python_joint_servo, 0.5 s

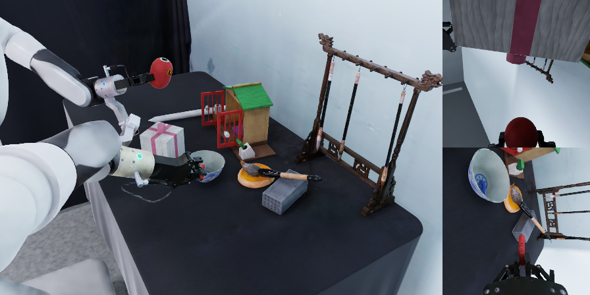R joints 66 72 -107 -131 24 49 -31, 421 -215 138, 86 10 -50, 51 -20 83, 9. L joints -29 57 70 -100 114 46 13, 431 84 262, 60 -73 34, 80 58 -16, 56. Camera 178 -813 621, 38 75 -54, 90 -45 0
right.servo_j([1.151, 1.249, -1.872, -2.291, 0.422, 0.847, -0.540])
right.gripper.move(0.009)
left.servo_j([-0.511, 0.993, 1.226, -1.747, 1.985, 0.800, 0.228])
left.gripper.move(0.056)

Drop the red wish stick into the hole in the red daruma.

right.servo_j([1.345, 1.250, -2.049, -2.289, -0.049, 0.817, -0.215])
right.gripper.move(0.000)
left.servo_j([-0.506, 0.992, 1.220, -1.747, 1.985, 0.797, 0.229])
left.gripper.move(0.046)
